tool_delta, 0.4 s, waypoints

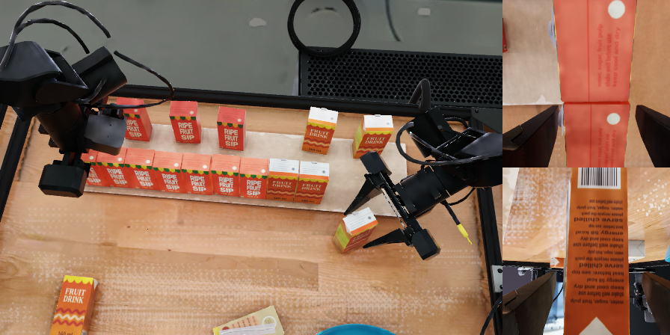R 184 771 253, -79 49 -37, 42 0 -91, 58. L -270 758 369, -1 100 -1, -10 -1 -100, 51. Camera 848, 1 91 42, 100 -1 0

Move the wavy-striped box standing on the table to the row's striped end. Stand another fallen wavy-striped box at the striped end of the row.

R475500462498511501501 L503499477500500500501
